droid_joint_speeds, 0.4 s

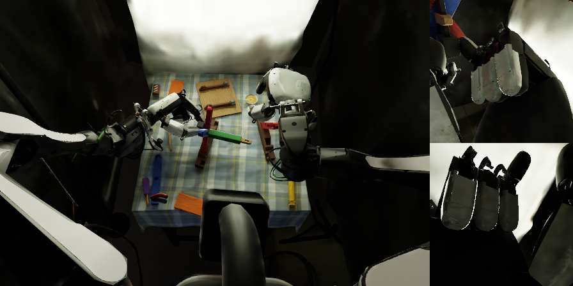R joints -11 -61 26 79 81 -119, 428 -68 222, 46 78 -43, -88 35 -32, 31, tips 45 101 68, 46 43 73, 24 75 6, 38 73 -9, 50 73 -26. L joints 56 -63 74 2 -54 -6, 426 78 98, -24 -97 7, 97 -24 4, 16, tips 39 -93 70, 39 -50 72, 23 -73 11, 38 -73 -4, 48 -73 -18. Camera -12 25 755, 50 1 -86, 3 -100 1

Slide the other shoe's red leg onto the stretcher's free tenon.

[-0.77, 0.15, 0.17, -1.22, 0.00, 0.82, 0.62, 0.000, 0.000, 0.000, 0.000, 0.000, 0.000, 0.000, 0.000, 0.000, 0.000, 0.000, 0.000, 0.000, 0.000, 0.000, 0.00, 0.00, 0.00, 0.00, 0.00, 0.00, 1.00, 0.000, 0.000, 0.000, 0.000, 0.000, 0.000, 0.000, 0.000, 0.000, 0.000, 0.000, 0.000, 0.000, 0.000, 0.000]
